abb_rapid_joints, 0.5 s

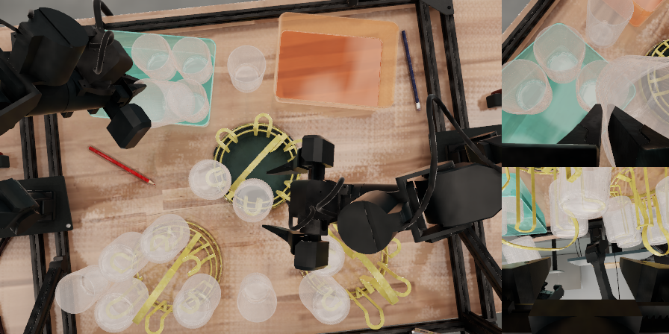R joints 10 84 67 -20 14 16, -31 -25 247, 11 81 -58, -98 20 8, 79. L joints 42 76 69 -50 8 2, 176 170 228, 22 -52 -83, -86 -50 8, 3. Camera 0 9 799, 4 -1 -100, -11 -99 1
T_ROB_R: MoveAbsJ [10.1,83.8,67.4,-19.5,14.2,16.2], vmax, fine, tool0;
T_ROB_R: g_MoveTo 78.5;
T_ROB_L: MoveAbsJ [41.8,76.0,69.5,-49.7,7.6,1.5], vmax, fine, tool0;
T_ROB_L: g_MoveTo 3.3;

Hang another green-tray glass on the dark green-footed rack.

T_ROB_R: MoveAbsJ [0.4,73.9,51.9,3.9,2.1,6.6], vmax, fine, tool0;
T_ROB_R: g_MoveTo 79.8;
T_ROB_L: MoveAbsJ [31.9,62.5,55.5,-27.9,5.6,-4.9], vmax, fine, tool0;
T_ROB_L: g_MoveTo 0.0;
